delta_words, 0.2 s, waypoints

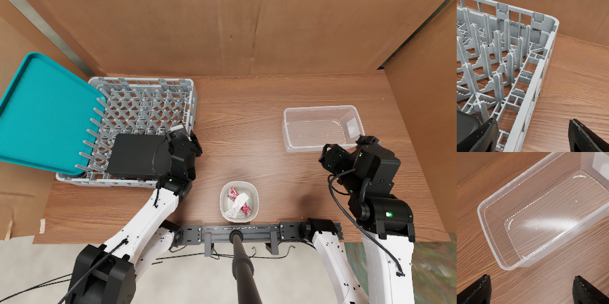R 323 539 184, 14 66 74, 85 30 -44, 57. L -169 621 283, -18 41 89, 96 -12 25, 50. Camera 790, -1 95 33, 100 1 0

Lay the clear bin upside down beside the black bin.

R right 23 down 2 near 4 tipnear 1 tipright 2 open 1 L right 20 up 3 away 4 tipnear 1 ccw 1 close 1
